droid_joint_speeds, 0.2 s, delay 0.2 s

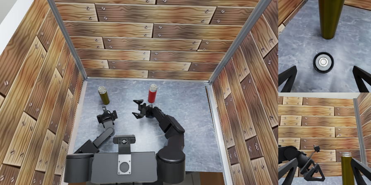R joints -39 16 55 -43 -5 54 -82, 452 -40 203, 7 80 59, 100 -9 0, 99. L joints 14 -18 -46 98 14 64 -48, 442 178 112, 74 22 -63, 30 -96 1, 100. Camera -93 -45 1311, 52 -3 -86, -3 -100 1

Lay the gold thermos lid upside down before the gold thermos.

[0.00, 0.00, 0.00, 0.00, 0.00, 0.00, 0.00, 0.00, 0.01, -0.01, -0.01, 0.00, -0.01, 0.01, -0.01, 0.00]
